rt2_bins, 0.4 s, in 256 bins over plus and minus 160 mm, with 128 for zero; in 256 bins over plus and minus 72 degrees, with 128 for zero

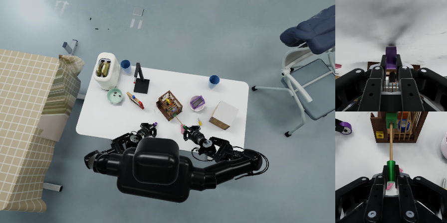R 296 -142 102, 48 51 -71, 73 -69 0, 14. L 299 79 33, 61 -36 -70, 50 87 0, 17. Camera 10 -71 1444, 28 5 -96, 14 -99 -1

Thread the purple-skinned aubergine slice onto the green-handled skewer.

0 128 128 128 128 128 128 255 141 126 157 118 120 128 212
